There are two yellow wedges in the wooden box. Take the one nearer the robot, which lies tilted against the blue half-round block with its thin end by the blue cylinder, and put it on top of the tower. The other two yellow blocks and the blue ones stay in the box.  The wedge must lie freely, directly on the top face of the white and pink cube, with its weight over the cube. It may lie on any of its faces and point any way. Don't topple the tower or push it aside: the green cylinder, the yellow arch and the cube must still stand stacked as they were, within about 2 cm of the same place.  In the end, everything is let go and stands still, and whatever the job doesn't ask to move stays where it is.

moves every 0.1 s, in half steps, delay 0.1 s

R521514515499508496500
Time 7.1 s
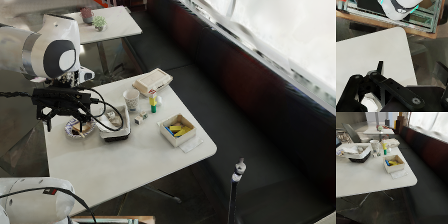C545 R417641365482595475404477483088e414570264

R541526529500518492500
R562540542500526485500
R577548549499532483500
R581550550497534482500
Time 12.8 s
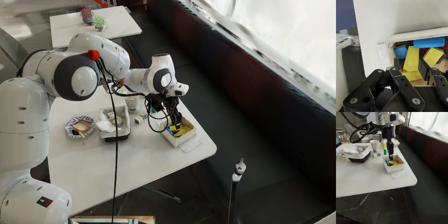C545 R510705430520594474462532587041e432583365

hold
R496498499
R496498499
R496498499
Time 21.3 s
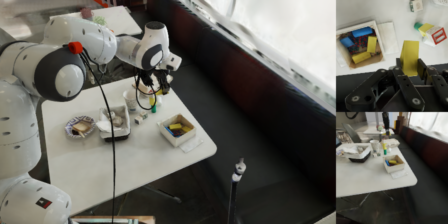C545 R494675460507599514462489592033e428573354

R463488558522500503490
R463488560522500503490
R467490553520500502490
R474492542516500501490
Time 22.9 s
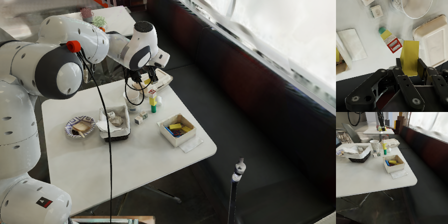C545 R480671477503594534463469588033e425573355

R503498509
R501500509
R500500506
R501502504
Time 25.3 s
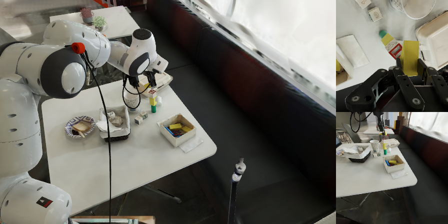C545 R479680478504594534471469591033e426575358

R501524490495504494490
R500520492495502494490
R503520490495500494490
R502518492497500495490
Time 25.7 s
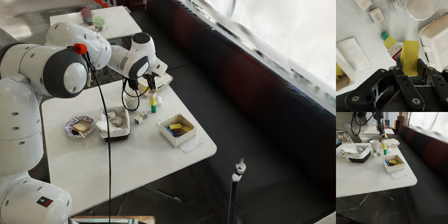C545 R479684478505594533473470591033e426577359

R502518492497500495490
R502518492
R500514492
R500508492
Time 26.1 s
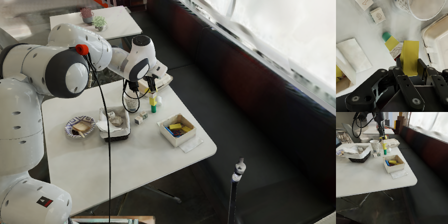C545 R479686478506594533474470592033e426577360

R500504492
R498502493
R498500493
R498500493
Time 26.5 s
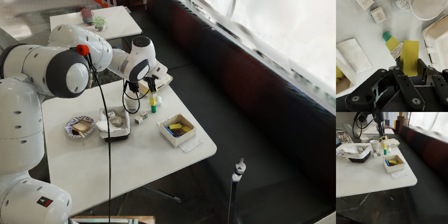C545 R480687477506594533474470592033e426578361

R498500493
R500500494
R500500494
R500498494
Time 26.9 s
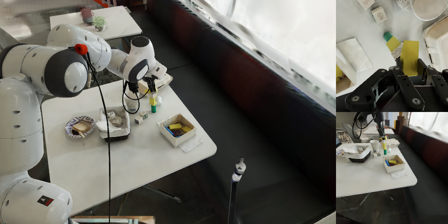C545 R479687477507594532473471592033e425578361

R499498496
R499498496
hold
R498498499500500500524
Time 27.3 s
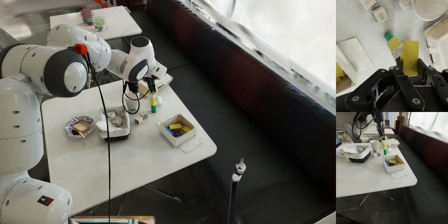C545 R480687477508595532473471592033e425578361

R498498499500498500524
R500498500500498500524
R499498502500500500515
R499498502500500500506
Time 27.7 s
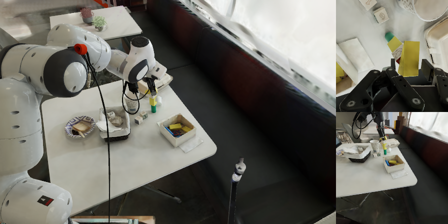C545 R479687476508595532473472592054e425577361

hold
hold
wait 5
R500478500
R500456500
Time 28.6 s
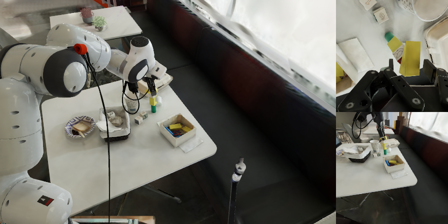C545 R479687476508595532473471592057e425577360

R496424493
R493402483
R491398476
R489404474
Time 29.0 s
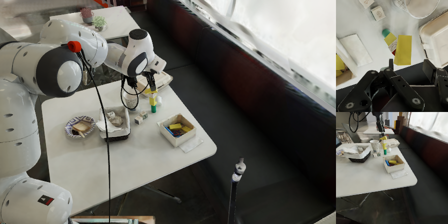C545 R479677476508594533472471592057e424574356

R492440477
R493472481
R496498486
R497510491
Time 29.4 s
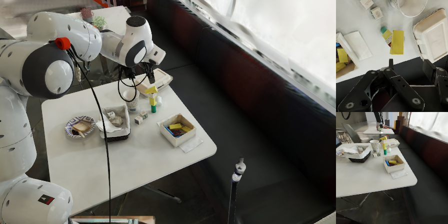C545 R479666474508594533473470591057e422570351

R496510493
R497506495
R499504498
hold
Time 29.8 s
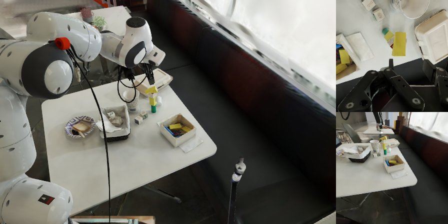C545 R478667473508594532473471592057e422570351

hold
hold
hold
hold
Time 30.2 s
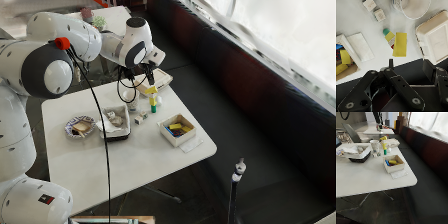C545 R478667473508595532473472592057e422570351

hold
hold
hold
hold
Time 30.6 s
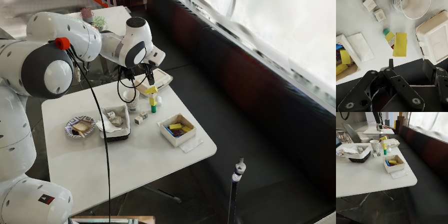C545 R478667473508595531473472592057e422570351

hold
hold
hold
hold
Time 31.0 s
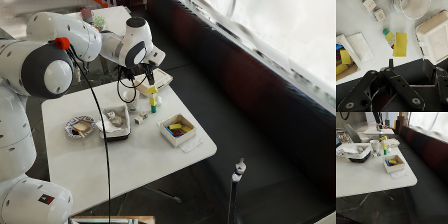C545 R478667473508595531473472592057e422570351

hold
hold
hold
hold
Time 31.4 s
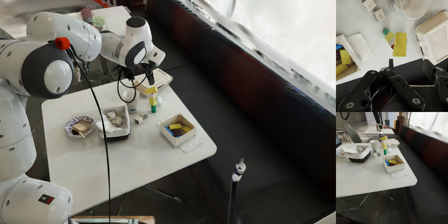C545 R478667473508595532473472592057e422570351

done
